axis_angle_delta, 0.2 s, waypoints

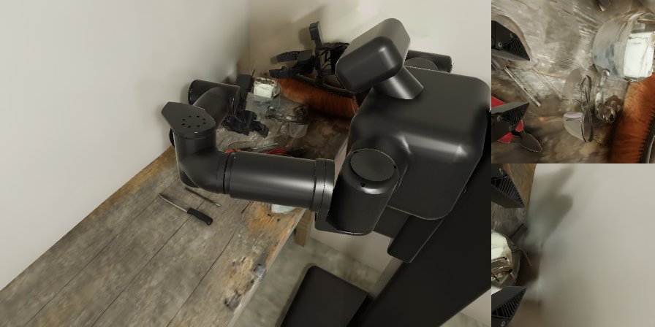R 483 -335 215, 92 26 -28, 27 -96 -1, 103. L 413 -129 77, -4 -59 -80, -98 -15 16, 59. Camera -19 613 816, 38 -58 -72, -85 -53 -1

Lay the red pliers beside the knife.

left position: -3.5 -1.2 -0.4; rotation: 0.13 -0.06 -0.99 12.6; gripper: 6.0
